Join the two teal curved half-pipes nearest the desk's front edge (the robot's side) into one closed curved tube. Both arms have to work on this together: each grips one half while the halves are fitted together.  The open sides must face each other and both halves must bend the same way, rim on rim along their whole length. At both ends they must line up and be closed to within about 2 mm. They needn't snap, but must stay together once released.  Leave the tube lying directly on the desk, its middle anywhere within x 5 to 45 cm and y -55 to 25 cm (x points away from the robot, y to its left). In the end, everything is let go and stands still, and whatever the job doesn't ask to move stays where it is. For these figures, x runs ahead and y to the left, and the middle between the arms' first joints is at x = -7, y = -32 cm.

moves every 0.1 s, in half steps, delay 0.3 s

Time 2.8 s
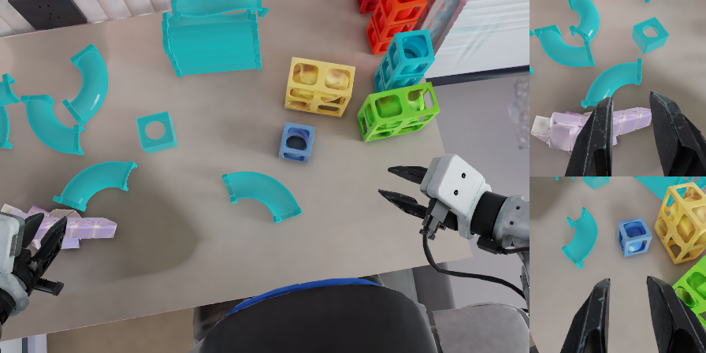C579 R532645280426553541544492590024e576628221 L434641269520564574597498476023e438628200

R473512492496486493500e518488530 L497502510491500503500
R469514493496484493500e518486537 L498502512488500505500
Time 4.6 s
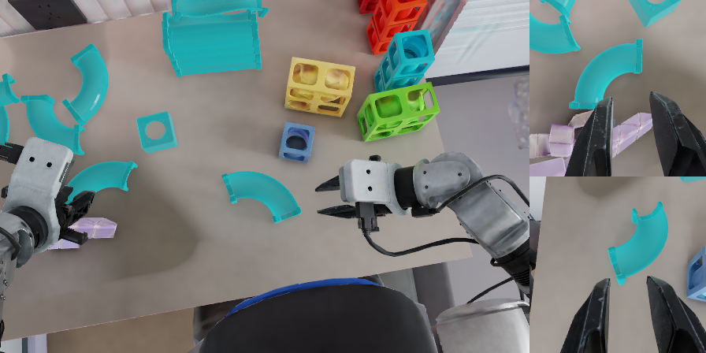C579 R514660276418557494491497600024e579628244 L439652278515589544596498471023e427617221

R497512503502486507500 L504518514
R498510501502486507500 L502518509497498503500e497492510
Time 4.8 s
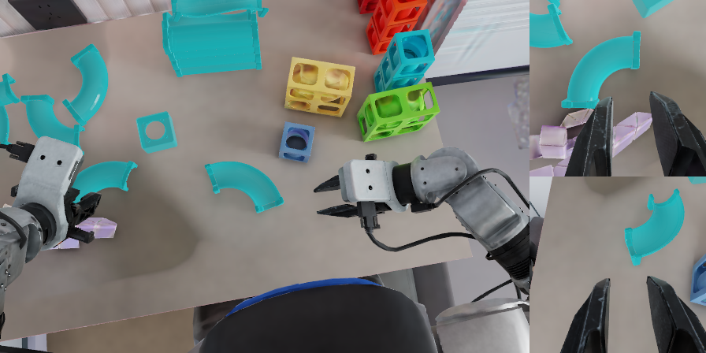C579 R514662276418556491487497599024e578629245 L439654278515590541596497471023e427617222

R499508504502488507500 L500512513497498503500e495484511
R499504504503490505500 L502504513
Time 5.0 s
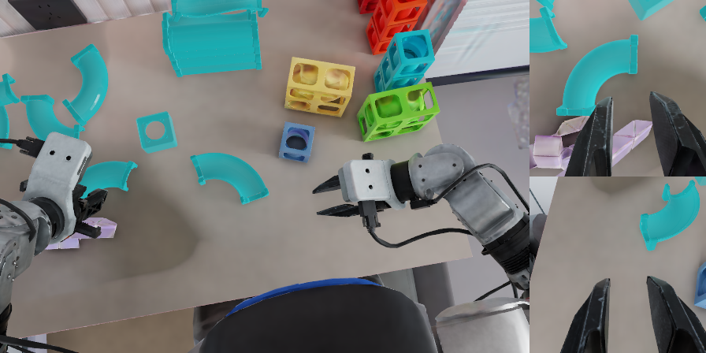C579 R514663276417554487483497598024e577629246 L441656279516591539595496470023e427618224

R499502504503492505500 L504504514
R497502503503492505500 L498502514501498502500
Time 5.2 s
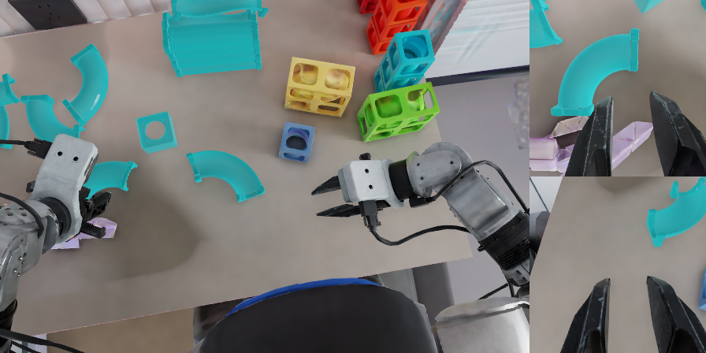C579 R514665276417553484479497598024e576630246 L441659279514592537595497470023e427618225

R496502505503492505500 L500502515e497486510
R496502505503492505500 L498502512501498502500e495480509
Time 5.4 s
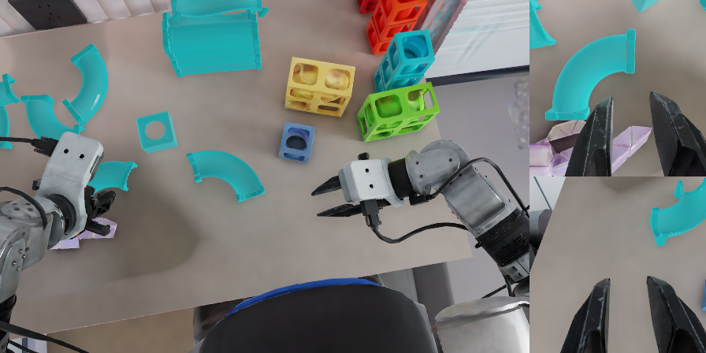C579 R514665276417552481477497597024e576631247 L442660279515592535595496470023e427617225

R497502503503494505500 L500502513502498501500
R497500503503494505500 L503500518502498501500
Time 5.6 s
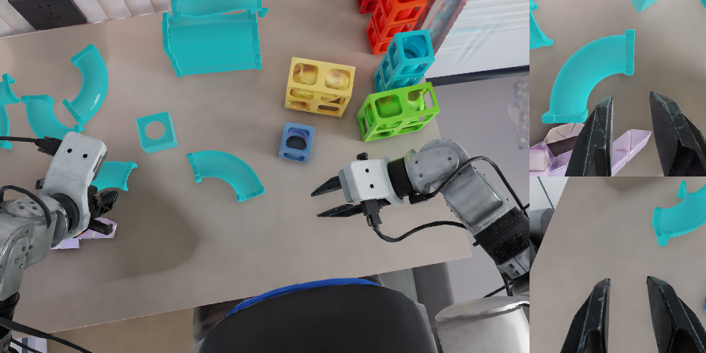C579 R514666275416551480475497597024e575631247 L442661279514593535595497470023e427617226

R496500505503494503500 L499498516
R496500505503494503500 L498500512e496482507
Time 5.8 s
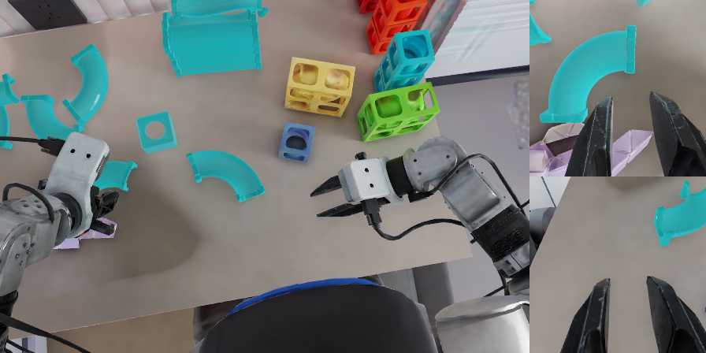C579 R514667275416550478473497596024e575632248 L442663279514593533595497470023e426616226

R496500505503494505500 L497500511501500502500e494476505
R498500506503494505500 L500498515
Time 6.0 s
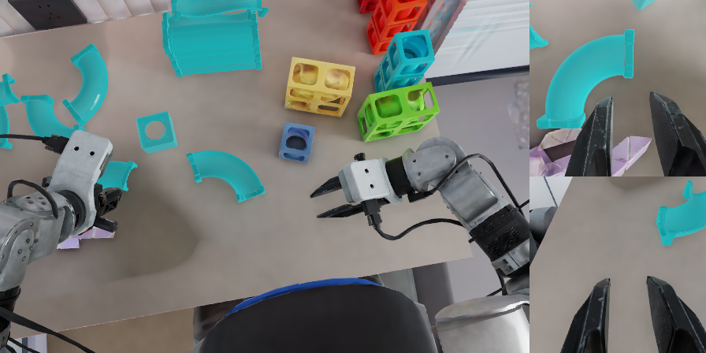C579 R514667275416549476471497596024e574632248 L443663280514593533595497470023e426616227

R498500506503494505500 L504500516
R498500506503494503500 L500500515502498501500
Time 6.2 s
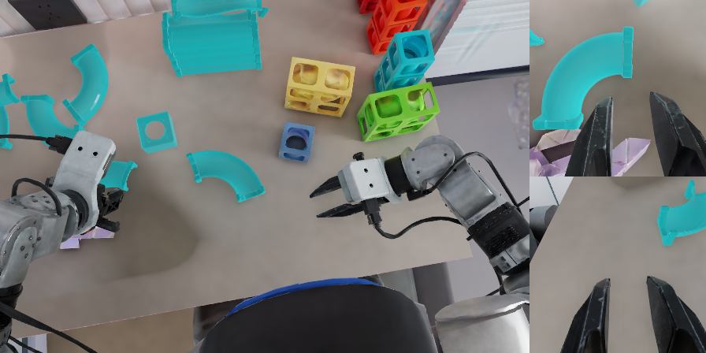C579 R514668275417549475470497595024e574633249 L443664280513594532595497470023e426615228

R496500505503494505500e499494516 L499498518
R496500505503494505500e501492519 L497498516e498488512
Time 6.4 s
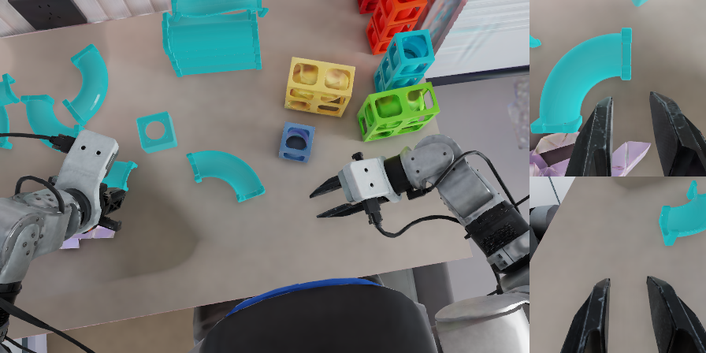C579 R514668275416548474468496595024e573633249 L444665280513594531595497469023e426614228

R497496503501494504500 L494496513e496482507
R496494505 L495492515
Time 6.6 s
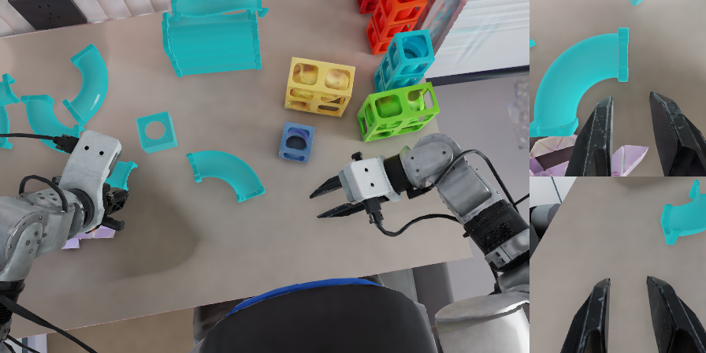C579 R514669275417548472467496594024e573633250 L445666280514594530595496469023e426615229

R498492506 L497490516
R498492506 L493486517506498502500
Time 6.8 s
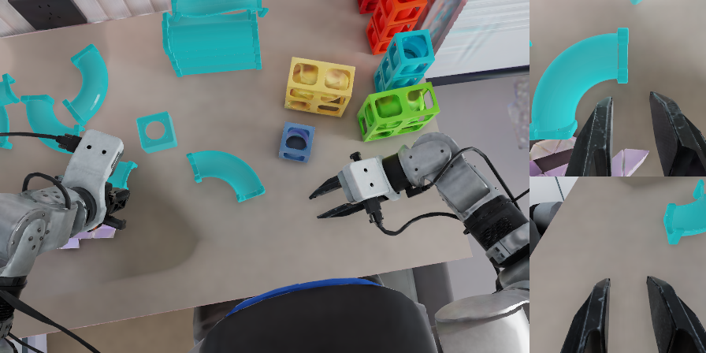C579 R514670275417547471465496593024e573632251 L444667280513595529595497469023e426614229

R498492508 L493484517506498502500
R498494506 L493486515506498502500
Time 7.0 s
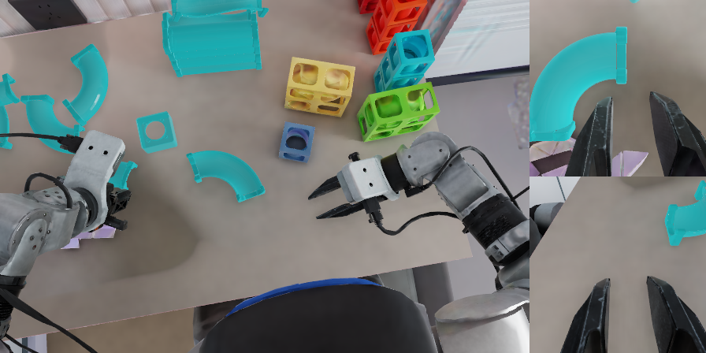C579 R514670275417547470464496593024e573632252 L445668280513595529595496469023e426613230

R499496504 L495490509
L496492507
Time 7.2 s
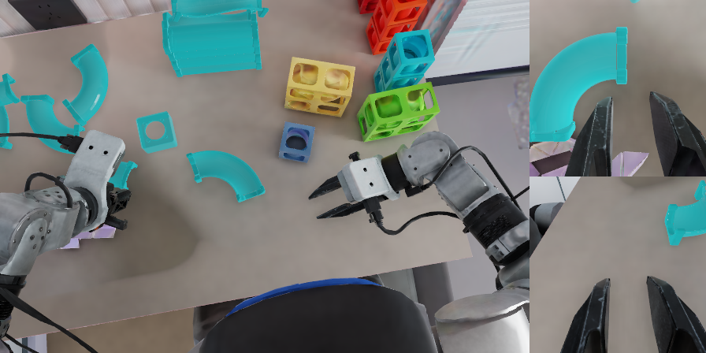C579 R514670275417547470464496593024e573632252 L445668280513595529595497469023e426613230

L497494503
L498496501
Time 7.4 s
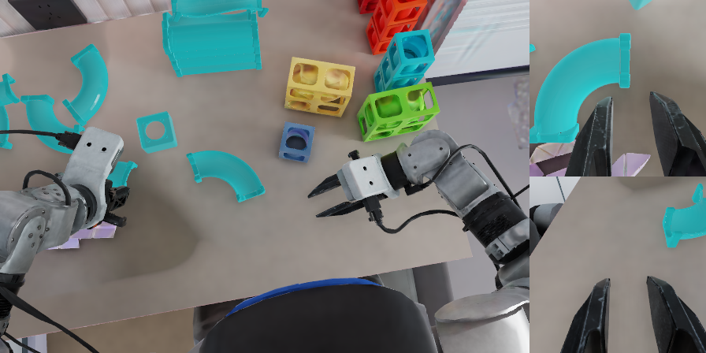C579 R514669276417547470464495593024e573632252 L444667281513594530595497469023e426613230

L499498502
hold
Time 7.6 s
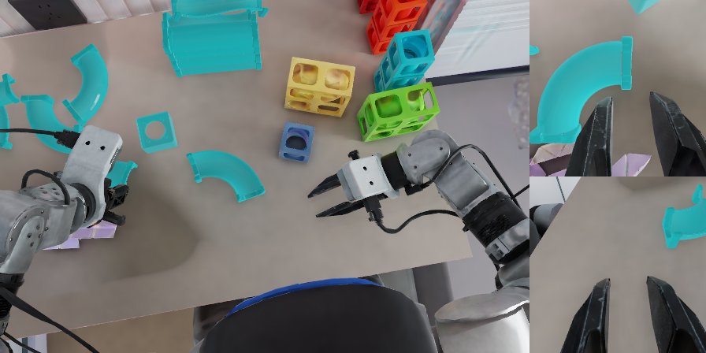C579 R514669276417546470464495593024e573632252 L444666282513594531595497469023e426613230

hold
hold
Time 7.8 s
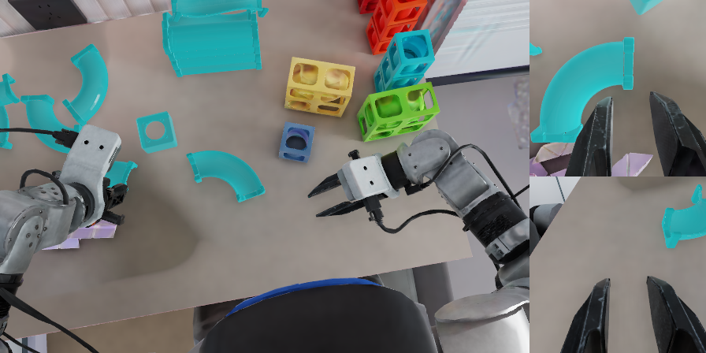C579 R514669276417546470464495593024e573632252 L444666282512594531595498470023e426613230

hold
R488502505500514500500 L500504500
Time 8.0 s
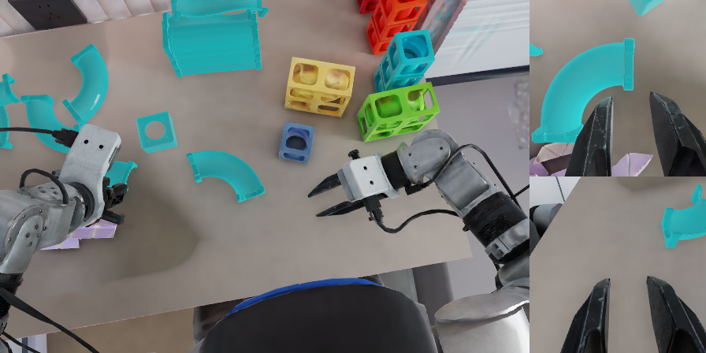C579 R514669276417546470464495593024e573632252 L444666282512594532595498470023e426613230

R478504510500526500500 L502506501
R476504510500526500500 L501508502
R474506509500528500500 L501508502
R470506510500530500500 L497508503
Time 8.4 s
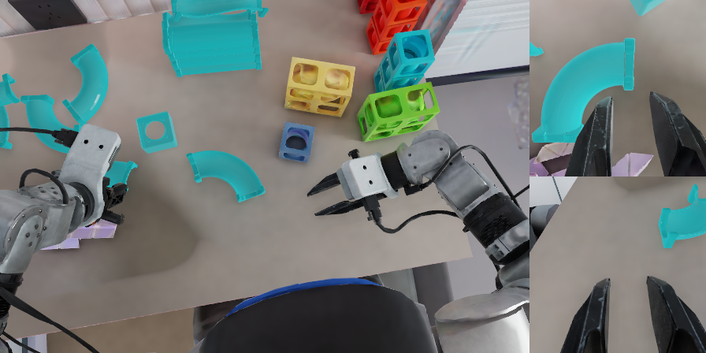C579 R513669276415546474468495595024e573632252 L444666282512594531595498470023e426613230

R475506507500526500500 L499506504
R474506509501526498500 L499508504
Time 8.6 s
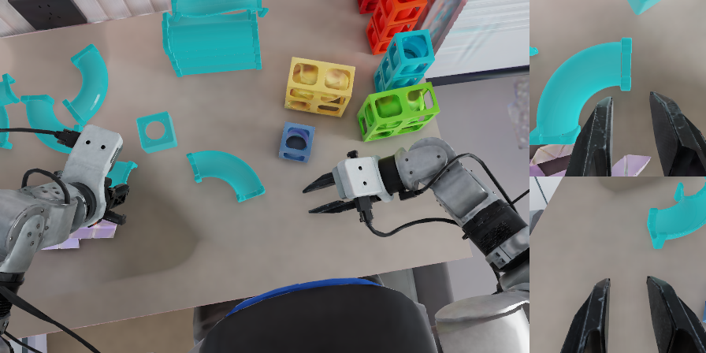C579 R511669277414547481476495597024e573633250 L444667282513594531595497470023e426613230

R472506508501528498500 L499508502e499494502
R473506506500526500500 L499508502e499492502
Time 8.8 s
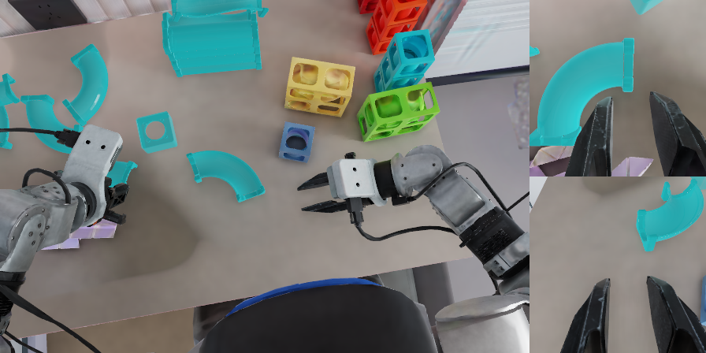C579 R508670279412546491487495599024e573634248 L444667282512594531595498470023e426614230

R476506503500524500500 L499506502
R477506501500522500500 L502506501
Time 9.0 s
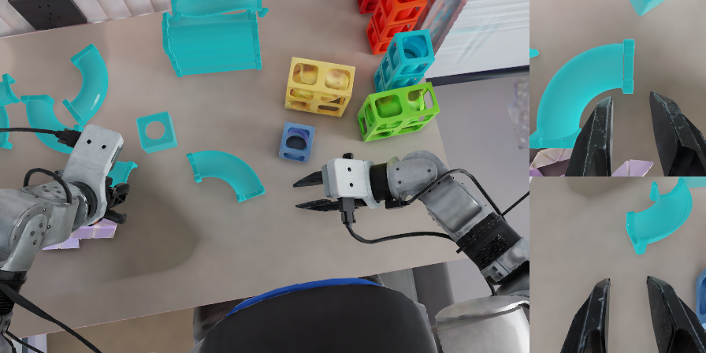C579 R507670280412547496493495600024e572634246 L444668282512594531595498470023e426613231

R477506501500522500500 L499506502
R479506500500518500500 L499504502
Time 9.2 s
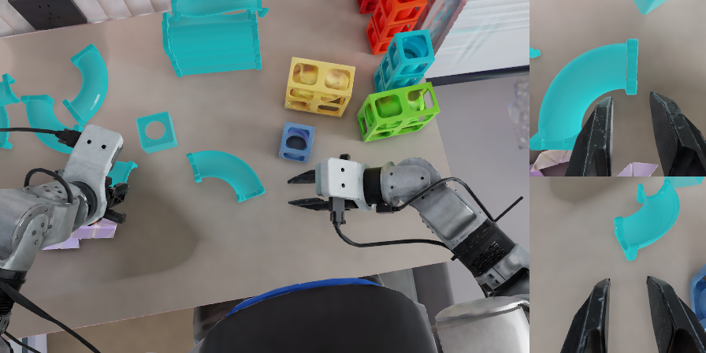C579 R505670281412547504501494600024e572635245 L444668283512594531595498469023e426613231

R482510497498510499500 L499506502
R485512493 L499506502
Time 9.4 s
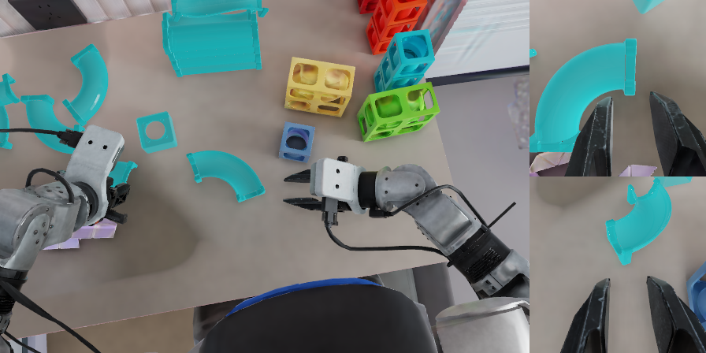C579 R503671282412547510509494599024e571636243 L444669283512594531595498470023e426613231

R486514492 L499506502
R487514494 L499506502
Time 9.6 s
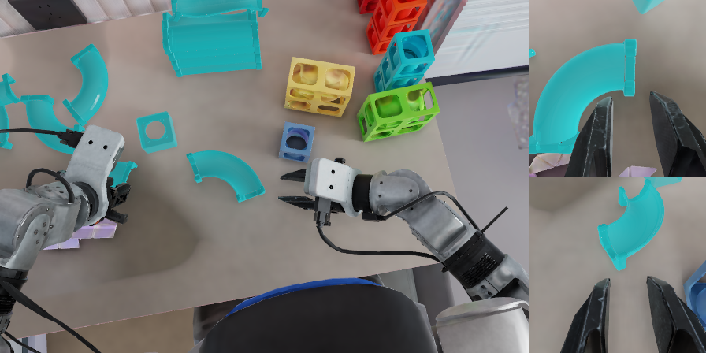C579 R502671282413547515514494599024e570637242 L444669283512594531595497470023e426613231

R485510493 L500508500
R485508493 L500506500
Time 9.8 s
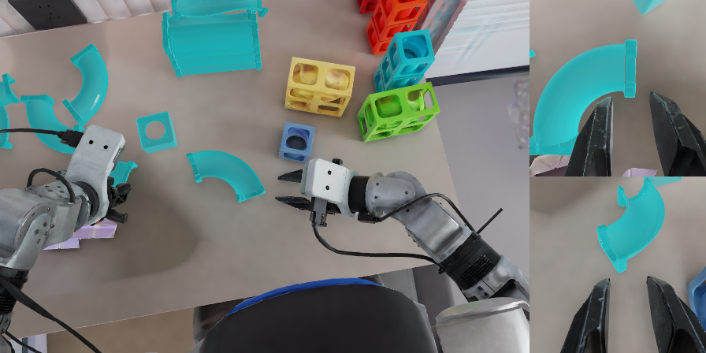C579 R501672282413547516515494599024e569638242 L444669283512594531595498470023e426613231

R485508493 L500506500
R485508493 L500508500
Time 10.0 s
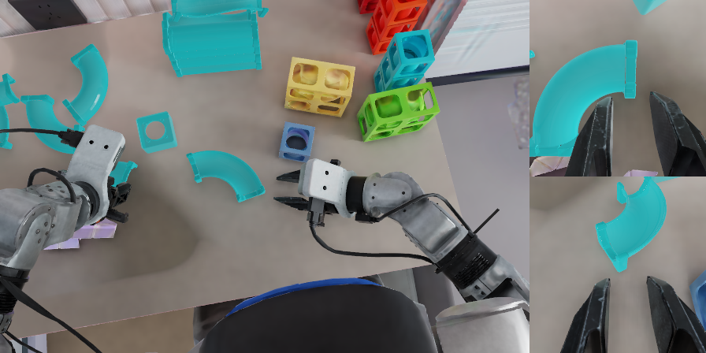C579 R500673282413547516515495599024e568638242 L444670283512594531595498470023e426613231

R485508493 L500508500
R485508493 L498508499
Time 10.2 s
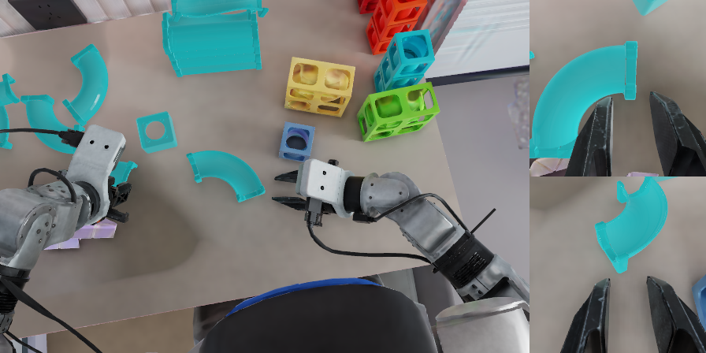C579 R499674283413547516515495599024e568639243 L444670283512594532595498470023e426614231

R483506493 L499508498
R483504493 L500508500
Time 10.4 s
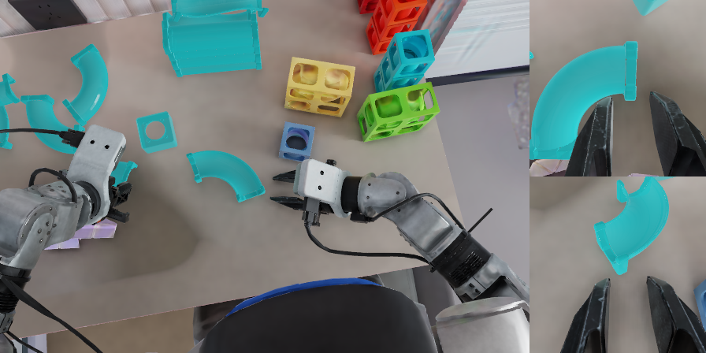C579 R499674283413547516515495599024e567639243 L444670283512594532595498470023e426614231

R483504493 L500506500
R483506493 L500506500
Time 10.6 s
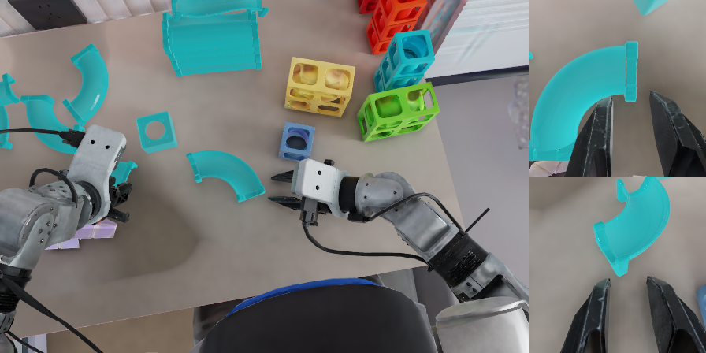C579 R498675283413547516515495599024e567639243 L444671283512594532595498470023e426614231

R485506493 L498504499
R490504493
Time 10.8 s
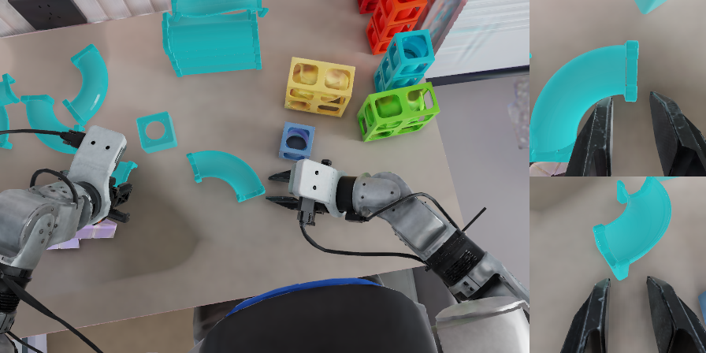C579 R497675283413547516515494599024e566640243 L444671283512594531595498470023e426614231

R492502491
R492500491
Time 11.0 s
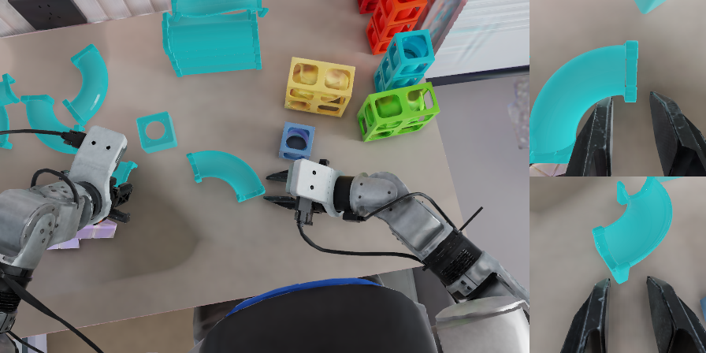C579 R496675283413547516515494599024e565640244 L444671283512594531595498470023e426614231

R492500491
R492500491
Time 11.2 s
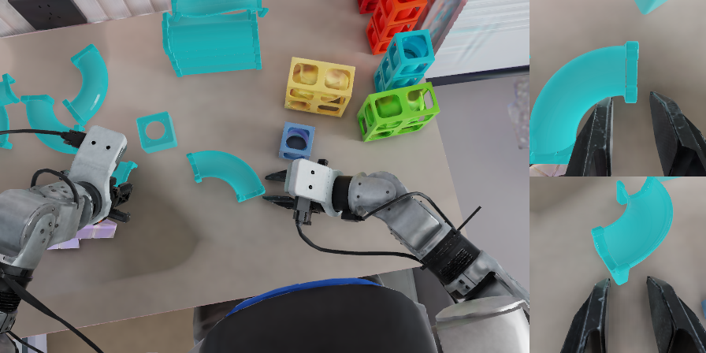C579 R496676283413547516515494599024e565640244 L444671283512594532595498470023e426614231

R493498494
R497500495
